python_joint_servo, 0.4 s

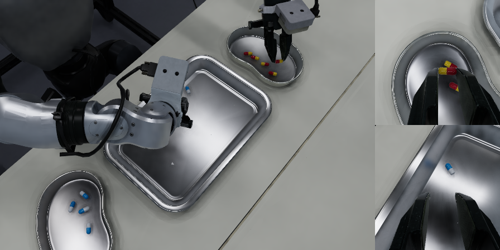R joints -67 -22 50 29 11 12 78, 267 44 41, -32 65 -69, 91 42 -2, 27. L joints -53 65 -37 28 -37 44 -46, 364 253 45, 48 -33 -81, -56 -83 1, 18. Camera 483 -172 549, -29 33 -90, 77 64 -1
right.servo_j([-1.162, -0.379, 0.864, 0.512, 0.184, 0.212, 1.363])
right.gripper.move(0.027)
left.servo_j([-0.933, 1.134, -0.638, 0.490, -0.651, 0.772, -0.807])
left.gripper.move(0.018)

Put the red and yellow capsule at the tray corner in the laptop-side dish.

right.servo_j([-1.241, -0.315, 0.962, 0.623, 0.234, 0.166, 1.320])
right.gripper.move(0.026)
left.servo_j([-0.942, 1.133, -0.644, 0.545, -0.639, 0.737, -0.828])
left.gripper.move(0.010)
